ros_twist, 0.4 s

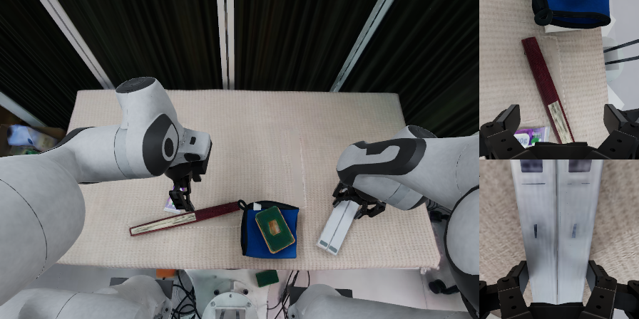R 283 -334 39, -30 17 -94, -48 -88 0, 58. L 277 108 163, -35 -21 -91, -94 6 34, 85. Camera 106 -10 857, 36 1 -93, 5 -100 1

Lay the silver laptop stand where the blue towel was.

right_twist: {linear: {x: 0.001, y: -0.001, z: -0.026}, angular: {x: 0.00, y: 0.00, z: 0.00}}
right_gripper: {position: 0.018}
left_twist: {linear: {x: 0.000, y: 0.000, z: 0.000}, angular: {x: 0.00, y: 0.00, z: 0.00}}
left_gripper: {position: 0.085}
